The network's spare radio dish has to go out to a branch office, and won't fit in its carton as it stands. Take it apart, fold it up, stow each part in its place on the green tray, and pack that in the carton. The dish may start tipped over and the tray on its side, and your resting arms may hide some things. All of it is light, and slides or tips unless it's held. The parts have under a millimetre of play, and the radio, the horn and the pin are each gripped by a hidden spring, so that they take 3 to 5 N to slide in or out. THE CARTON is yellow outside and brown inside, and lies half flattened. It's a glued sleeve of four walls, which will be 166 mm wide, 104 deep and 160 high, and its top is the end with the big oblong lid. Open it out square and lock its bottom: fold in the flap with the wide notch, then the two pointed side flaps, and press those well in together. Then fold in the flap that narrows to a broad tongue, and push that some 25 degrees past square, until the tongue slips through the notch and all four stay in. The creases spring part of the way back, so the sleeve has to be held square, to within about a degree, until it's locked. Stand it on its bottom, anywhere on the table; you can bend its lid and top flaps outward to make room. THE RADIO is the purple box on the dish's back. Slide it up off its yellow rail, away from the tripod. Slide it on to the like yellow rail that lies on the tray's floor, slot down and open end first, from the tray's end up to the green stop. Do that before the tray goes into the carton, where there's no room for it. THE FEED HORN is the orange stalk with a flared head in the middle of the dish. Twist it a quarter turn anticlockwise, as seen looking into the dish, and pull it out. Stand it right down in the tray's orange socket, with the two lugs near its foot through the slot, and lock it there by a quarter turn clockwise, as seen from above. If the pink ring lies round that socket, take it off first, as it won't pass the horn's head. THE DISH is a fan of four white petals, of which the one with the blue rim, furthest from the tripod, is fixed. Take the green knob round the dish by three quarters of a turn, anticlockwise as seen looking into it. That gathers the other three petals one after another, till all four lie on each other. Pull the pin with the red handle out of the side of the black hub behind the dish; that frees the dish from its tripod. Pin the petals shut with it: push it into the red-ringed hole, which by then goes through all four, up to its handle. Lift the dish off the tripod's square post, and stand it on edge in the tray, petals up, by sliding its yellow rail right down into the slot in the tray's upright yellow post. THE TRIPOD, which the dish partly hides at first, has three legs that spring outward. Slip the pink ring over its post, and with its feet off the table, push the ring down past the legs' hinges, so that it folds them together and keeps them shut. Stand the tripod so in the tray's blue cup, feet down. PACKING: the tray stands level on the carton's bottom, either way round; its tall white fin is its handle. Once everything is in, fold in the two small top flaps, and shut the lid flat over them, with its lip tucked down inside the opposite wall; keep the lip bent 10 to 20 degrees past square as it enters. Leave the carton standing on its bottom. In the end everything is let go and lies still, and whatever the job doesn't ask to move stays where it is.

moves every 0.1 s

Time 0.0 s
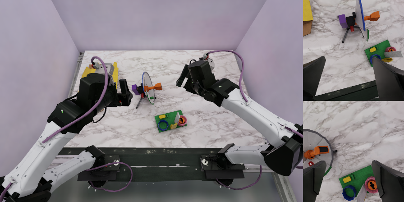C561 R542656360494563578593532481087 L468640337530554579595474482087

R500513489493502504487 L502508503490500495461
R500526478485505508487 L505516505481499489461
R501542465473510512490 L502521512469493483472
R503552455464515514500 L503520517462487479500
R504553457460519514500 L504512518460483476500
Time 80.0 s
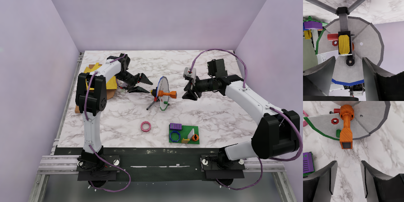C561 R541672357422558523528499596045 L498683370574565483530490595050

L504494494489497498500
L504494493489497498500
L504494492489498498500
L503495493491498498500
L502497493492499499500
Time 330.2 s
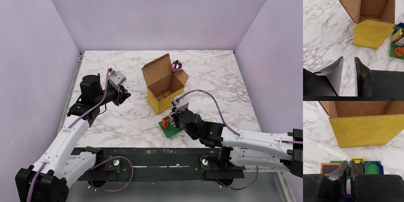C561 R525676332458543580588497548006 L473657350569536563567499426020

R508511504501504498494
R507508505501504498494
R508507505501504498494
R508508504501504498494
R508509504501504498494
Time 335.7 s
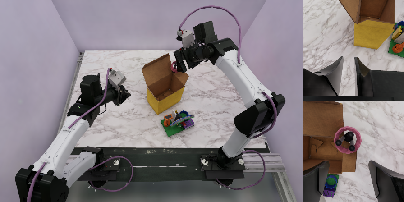C561 R539647382461575554579496561076 L473657350569536563567499426020

R499499502
hold
hold
hold
hold
R498504504498500500500
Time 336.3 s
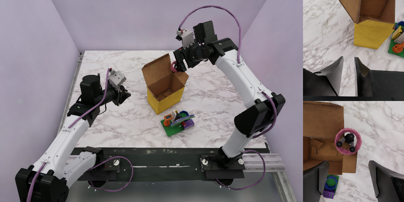C561 R538646382461574555579496562076 L473657350569536563567499426020

R494508507496499501500
R489516510495499501500
R487524508495499500500
R490522504495499500500
R489518504
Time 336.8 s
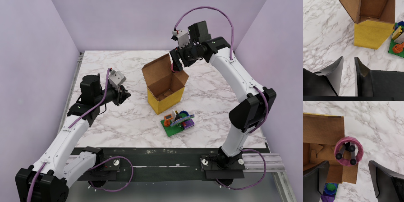C561 R535651386460575553578497563076 L473657350569536563567499426020

R491515505
R492516506
R493517506
R496515503
R497514502
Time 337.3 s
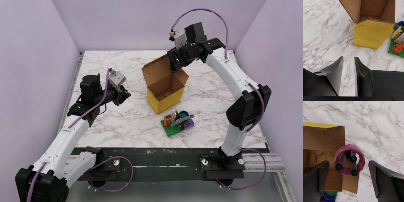C561 R532654389459574553577498563076 L473657350569536563567499426020

R497513502
R496515502
R496518502497501500500
R497516501497501500500
R498513499
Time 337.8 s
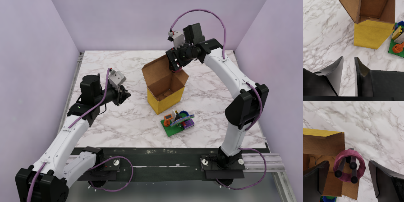C561 R531655391459574554577498563076 L473657350569536563567499426020

R500512498497501499500
R501513497496501499500
R501513496496501499500
R501513496496501499500
R501511496497501499500
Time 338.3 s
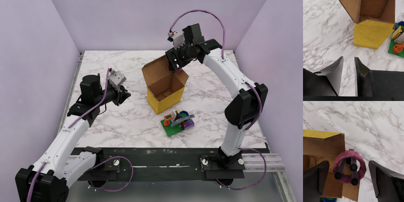C561 R531657391459574553578498563076 L473657350569536563567499426020

R501509497
R501505498
hold
hold
hold
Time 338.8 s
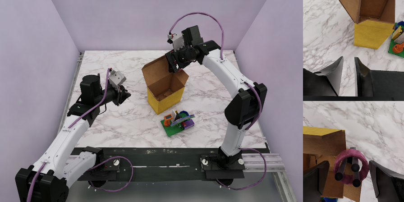C561 R531659390459576551578499563076 L473657350569536563567499426020

hold
R501499501500500500460
R501499501500500500460
R500499500500500500460
R500499500500499500460
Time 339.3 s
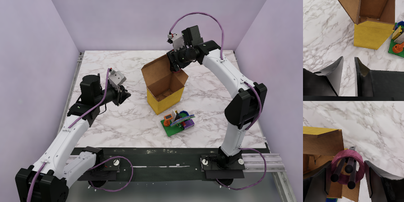C561 R531659390460575552578499562058 L473657350569536563567499426020

R500499500500499500460
R500499500500499500460
hold
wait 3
R503495497498500500490 L511482503498496488518
R506490493497500499490 L522465505496493475518
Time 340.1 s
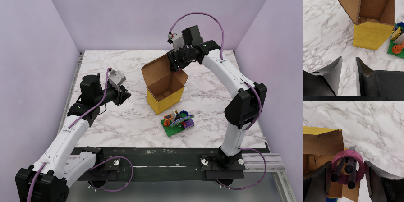C561 R531658390460576551578499562058 L474656350570534563568496427031

R507484493497500499490 L531448505493494461513
R507479494 L537437503492496451500
R508470501501499501490 L533442501490499449500
R510464506504498503490 L532451496488504449500
R516460506508499506490 L530462495485508453500
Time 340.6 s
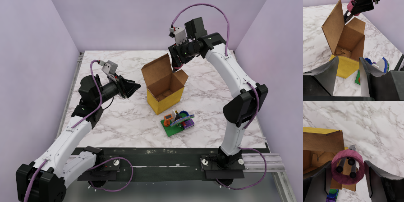C561 R532650390459575551578500563058 L483641352575505566562460433038

R521456504511499508490 L528469496484511455500
R522458499509500507490 L529471497483514458500
R521451495508500506490 L529472498484516459500
R511439499511502510490 L529465496486517462500
R504431503512504515490 L527460494488518464500
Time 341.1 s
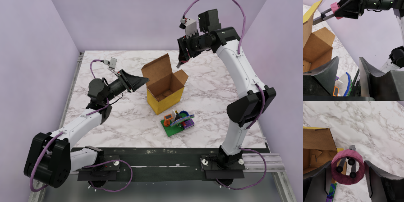C561 R539639393455569557579501561058 L495635354580481557521421443038

R498431500514509527490 L522459492492515470500
R495433495513513538490 L518458493495513476500
R495441483511514546490 L511463494499508483500
R494437479512513551490 L505469496502504489500
R492437476512510553490 L502480497502502493500
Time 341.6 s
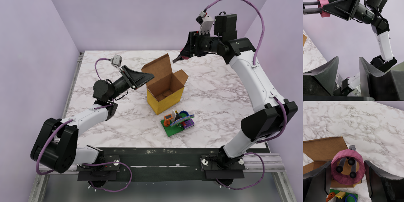C561 R540630387444547568582530548058 L500627352581467548496415448038

R491439474512507554490 L502487499501500496500
R491450471509504552490 L502490500501500497500
R493459468507501549490 L502491501
R494465466505498547490 L502492501
R495467465505496546490 L501494502
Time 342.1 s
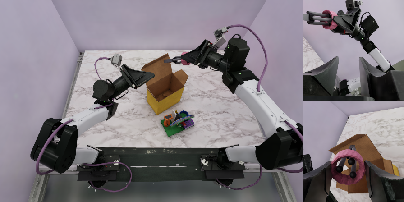C561 R538628376433516572559570540058 L501624352581464547494416447038

R495470463504493544490 L500498502
R495471461504490544490 L500501502
R493466459504487542490 L500502502
R493460457505484541490
R495455461507486534490
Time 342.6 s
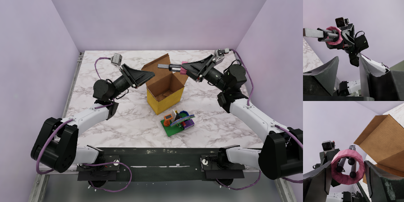C561 R535629364425489565518592536058 L501624352580464548494416447038

R497454464509487527490
R499463474508492518490
R500474482506495512490
R500483488504497507490
R501489491503499505490
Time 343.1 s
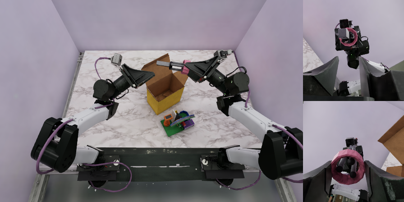C561 R534621358423473558499591541058 L501624352580464548494415447038

R501492493503500504490
R501493494503500503490
R501494495503500503490
R502494497502501502490
R502495498
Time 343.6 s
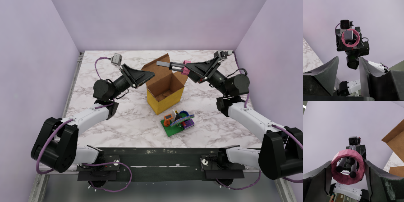C561 R534620357423470556496590543058 L501624352580464548494415447038

R501497499
R501497500
hold
R501501502
R501502502
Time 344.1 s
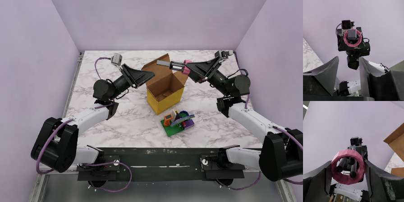C561 R535618356424468557496590544058 L501624352580464548494415447038

R500502502
R500502502
R500502501
R500502501
R500502501
R500502501
hold
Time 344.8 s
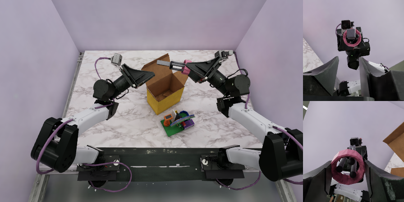C561 R535619357424469557496590544058 L501624352580464548494415447038

hold
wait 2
L497497503
L494495507499501500500
L493492510
L494493512
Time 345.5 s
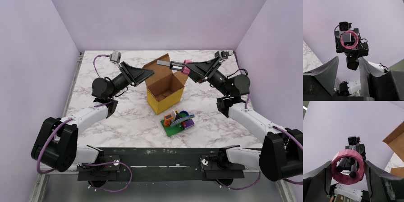C561 R535619357424469557496590543058 L500621353580462546493417444038

L500496511496502500500
L505499509495502500500
L511500510494502500500
L514500510494502500500
L513501508494502500500
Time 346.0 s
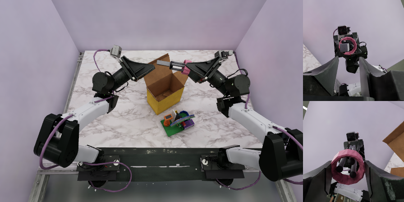C561 R535619357424469557496590543058 L501617357581462545492418444038

L512502509494501500500
L511503510494499500500
L511502510495499500500
L511501510495499500500
L509502510496498500500
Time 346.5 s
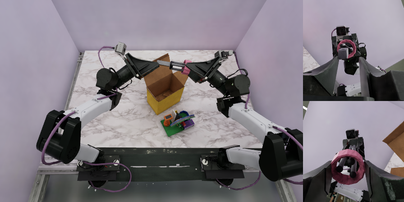C561 R535619357424469557496590543058 L505616358582462544491417445038

L509502510496498500500
L509502510496498500500
L508503509497498501500
L505504508497497501500
L503505506497497501500
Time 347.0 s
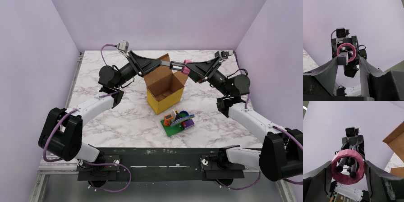C561 R535619357424469557496590543058 L507615360581463544491416446038

L502505505497498501500
L502504504498498500500
L502503504
L501503503
L501503502
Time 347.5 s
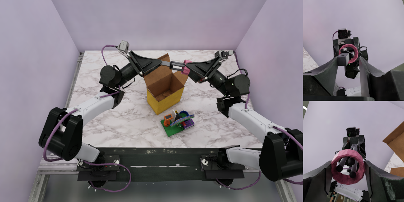C561 R535619357424469557496590543058 L508616361581464546492415447038

L500502501
hold
L500501500500500500462
L500501500500500500462
L500501500500500500475
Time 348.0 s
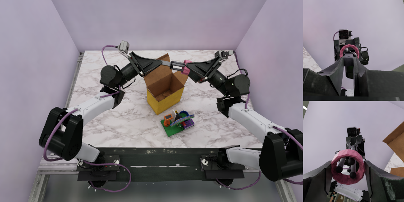C561 R535619357424469557496590543058 L508616361581464547492415448016

L500500499500500500484
L500500499500500500484
L500499499500500500484
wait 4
R497500502
R494500504500502500490
R490499504
R488498504 L499498499
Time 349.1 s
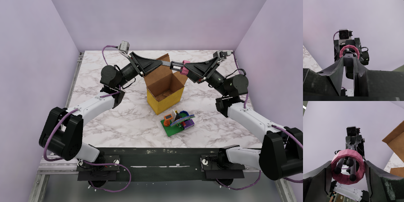C561 R533620357424469557496590544058 L508617361581465547493415448016

R488497504500501500490 L499498499
R488497505 L499498499
R491497504500500500523 L499498499
R494498503499500500523 L499498499
R496498502499500500522 L499498499
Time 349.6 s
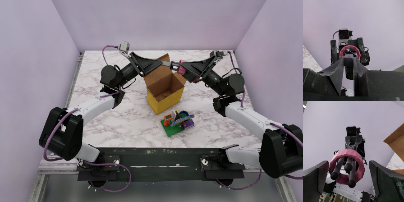C561 R530620357423469556496590544078 L508617361581465547493415448016

R498497502 L499498499
R498496500 L499498498
R497495499500499500500 L499498498
R509497491500497500500 L499498499
R521499483500496500500 L499498499
R537507477499496499500 L499498499
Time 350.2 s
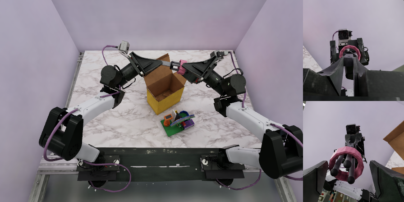C561 R533620356422470555496590544079 L508617361581464547493415448016

R549513473498498499500
R547523479497504494500
R541531487495509489500
R534537490494515479500
R532545494493520471500
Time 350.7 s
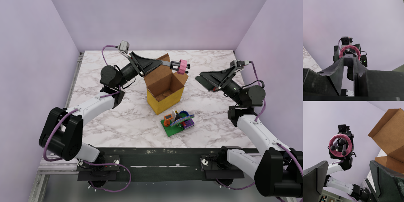C561 R551627350428478565512589544079 L508616361581464547493415448016

R530548494492521464500
R529552495491520460500
R530550497490518455500
R531546495491516450500
R530539493491512448500
